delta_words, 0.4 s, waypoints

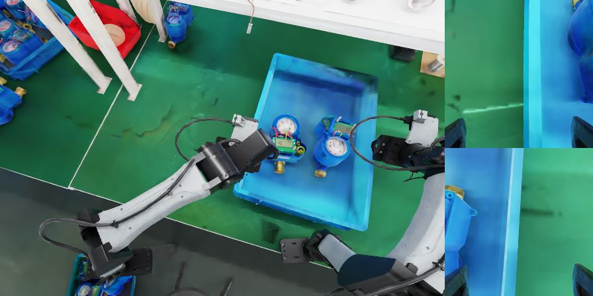R 450 582 217, 14 84 53, 97 -2 -23, 79. L 41 600 223, 16 82 55, 96 -1 -27, 79. Camera 802, -2 94 35, 100 2 0

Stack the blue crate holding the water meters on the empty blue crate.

R left 11 down 16 away 3 cw 4 tipleft 8 open 1 L right 16 down 2 near 10 tipnear 4 cw 1 tipright 5 open 1
